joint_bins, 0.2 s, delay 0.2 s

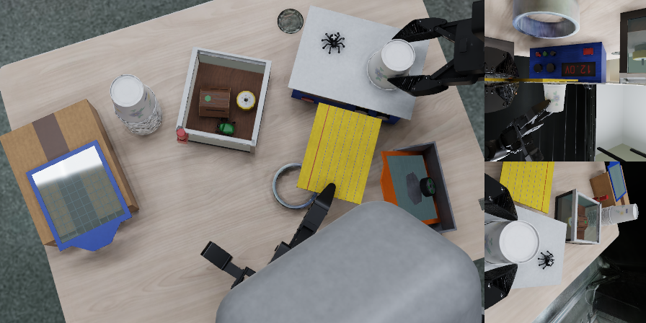R joints -44 -72 86 -82 -48 -16 35, 405 -289 149, 32 70 -64, 91 -42 -1, 61. L joints 8 12 -54 -66 92 -7 -41, 241 -131 88, 66 -75 0, 0 0 100, 4. Camera 157 50 1233, 15 -5 -99, -31 -95 0

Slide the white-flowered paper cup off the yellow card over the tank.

128 128 128 128 128 128 128 159 125 126 128 130 129 129 129 0
